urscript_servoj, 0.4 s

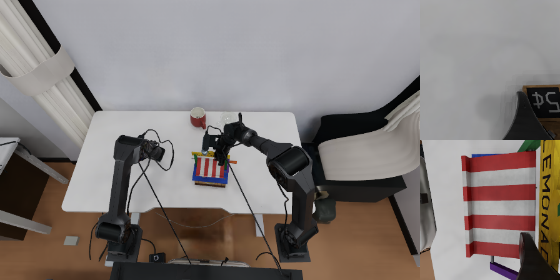R joints 32 114 -78 14 48 -59, 326 -38 208, 4 25 -97, 100 -9 2, 25. L joints -10 146 -70 -81 -43 23, 448 359 33, 46 57 -68, 79 -62 2, 33. Camera -135 -16 1090, 52 1 -85, 1 -100 -1
servoj([0.5631, 1.9953, -1.3608, 0.2479, 0.8296, -1.0384]) # right
rq_move(190) # right
servoj([-0.1729, 2.5521, -1.2298, -1.4104, -0.7526, 0.3994]) # left
rq_move(171) # left

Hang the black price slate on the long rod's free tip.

servoj([0.4661, 1.8596, -1.3203, 0.2559, 0.9304, -1.1208]) # right
servoj([-0.1668, 2.3666, -1.0935, -1.3595, -0.5677, 0.2544]) # left
rq_move(255) # left
